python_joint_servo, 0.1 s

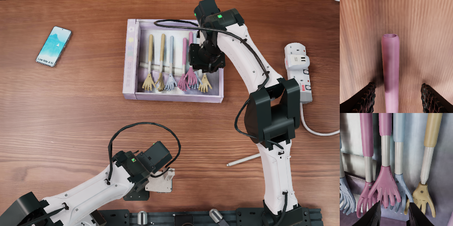R joints 20 137 123 -72 -11 20, 448 -61 66, 0 20 -98, -2 -98 -20, 24. L joints -51 78 32 -47 0 41, 106 125 16, -3 3 -100, -100 1 3, 42. Camera 40 30 906, 30 0 -95, -2 -100 -1
right.servo_j([0.342, 2.397, 2.153, -1.253, -0.194, 0.355])
right.gripper.move(0.024)
left.servo_j([-0.886, 1.358, 0.553, -0.825, -0.007, 0.714])
left.gripper.move(0.042)

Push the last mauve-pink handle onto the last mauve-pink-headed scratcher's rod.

right.servo_j([0.316, 2.051, 1.729, -1.129, -0.144, -0.052])
left.servo_j([-0.899, 1.394, 0.541, -0.803, -0.016, 0.709])
